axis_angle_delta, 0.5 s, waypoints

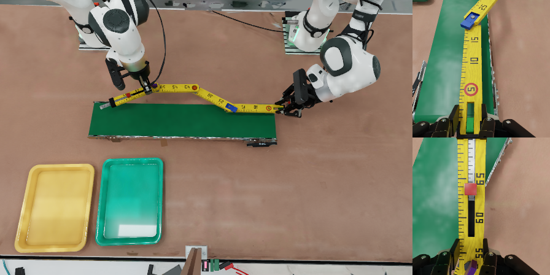R 373 -211 167, 1 1 -100, -91 -41 -1, 34. L 436 315 140, -1 -58 -81, -100 1 1, 34. Camera 865 19 1036, -32 1 -95, -1 100 1

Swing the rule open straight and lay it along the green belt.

right position: 6.3 0.4 -0.2; rotation: -0.01 0.04 -1.00 21.5; gripper: 0.0
left position: 3.3 2.3 -0.4; rotation: 0.44 -0.89 -0.07 0.7; gripper: 0.0
